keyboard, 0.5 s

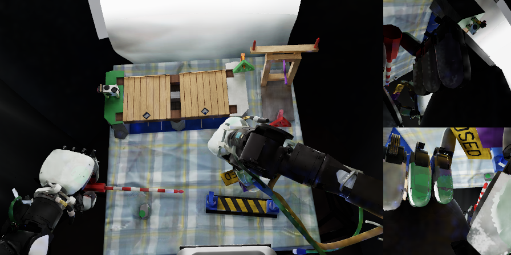R 64 825 204, -9 81 -58, 43 -49 -76, 61, tips 49 119 68, 57 35 76, 29 84 -6, 46 77 -14, 60 74 -27. L -277 830 179, 39 92 -3, 11 -1 99, 17, tips 25 -92 77, 28 -52 82, 19 -76 9, 36 -75 -1, 51 -74 -12. Camera 924, -6 93 36, 100 6 0

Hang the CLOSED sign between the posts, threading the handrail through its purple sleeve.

R> a2 f5 s28 k19 e3 l9 x44 L> d35 f5 s5 e1 l1 x17
